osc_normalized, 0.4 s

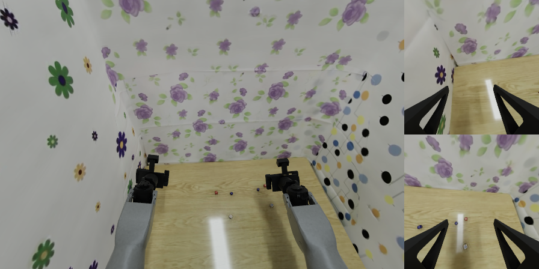R 594 -287 192, 78 -7 -62, 3 -99 15, 89. L 605 275 209, 79 6 -60, -4 -99 -14, 89. Base. Camera 156 60 930, 69 0 -73, 0 -100 0

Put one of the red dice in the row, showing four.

[0.000, 0.000, 0.000, 0.000, 0.000, 0.000, -0.98, 0.000, 0.000, 0.000, 0.000, 0.000, 0.000, -0.98, 0.118, 0.038, -0.004]
